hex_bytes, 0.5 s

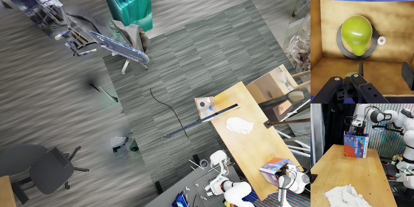R 1254 1868 -331, 2 100 2, -80 2 -60, 57. Camera 2015, 0 98 19, 100 0 0

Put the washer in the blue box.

8B47DD28C7FB7F77FC531
